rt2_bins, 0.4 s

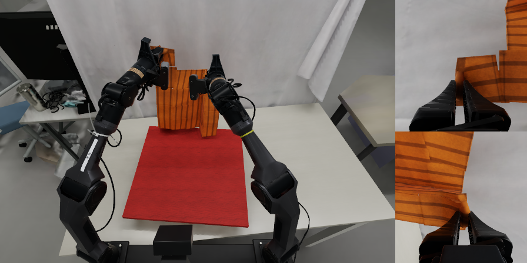R 497 -97 463, 93 7 -35, 35 1 94, 12. L 507 78 549, 92 -38 1, 8 16 -98, 11. Camera -100 -50 889, 63 1 -78, -1 -100 -3

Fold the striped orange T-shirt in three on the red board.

0 128 122 134 128 122 125 255 130 133 135 124 119 128 255
